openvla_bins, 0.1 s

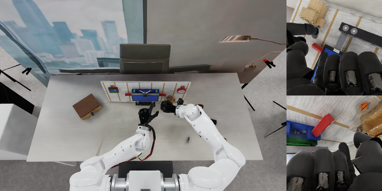R 159 50 1220, 4 -39 92, 100 -1 -5, 18, tips -15 -134 190, -6 -157 189, -19 -118 105, -9 -115 98, 5 -116 88. L 85 94 1175, 83 -30 47, -45 -86 25, 32, tips -22 135 201, -15 169 194, -13 122 113, 1 121 103, 13 122 91. Camera 1233, -2 -45 -89

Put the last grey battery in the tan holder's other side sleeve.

128 128 128 128 128 128 54 128 128 128 128 128 128 128 128 128 128 128 128 128 128 128 128 128 128 128 128 128 91 128 128 128 128 128 128 128 128 128 128 128 128 128 128 128
